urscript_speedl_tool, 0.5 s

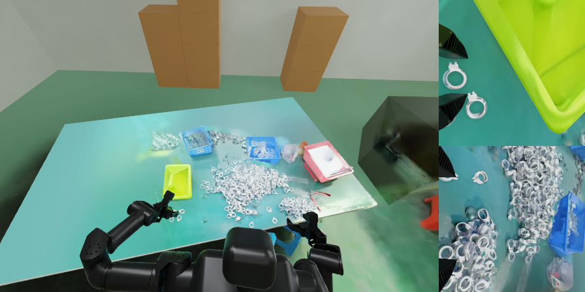R 440 1089 397, -17 61 78, 98 0 21, 94. L -301 1176 462, 20 90 38, 88 0 -48, 46. Camera 1196, 0 75 66, 100 0 0

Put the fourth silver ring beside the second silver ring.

speedl(in_tool([0.000, 0.000, 0.000, 0.00, 0.00, 0.00]), a=5) # right
rq_move(0) # right
speedl(in_tool([0.043, 0.072, -0.037, -0.03, -0.01, 0.07]), a=5) # left
rq_move(129) # left
